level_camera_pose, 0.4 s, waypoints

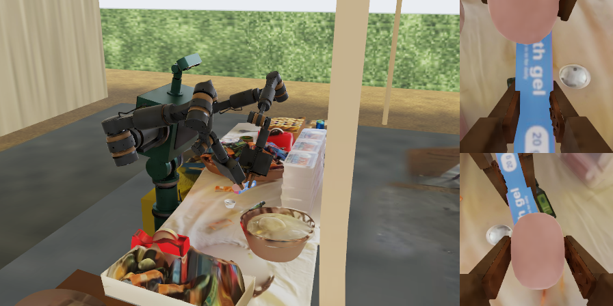R 35 766 1712, 39 87 31, 56 4 -83, 37. L 73 786 1763, -32 87 -38, -76 0 65, 18. Camera 906, 0 34 94, 100 0 0
R509692678539587531556504417037 L518696691468587462424500565018

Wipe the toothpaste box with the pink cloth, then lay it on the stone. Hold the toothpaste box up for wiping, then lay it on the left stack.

R505692674535591524556501417018 L520696691468587461423501564003
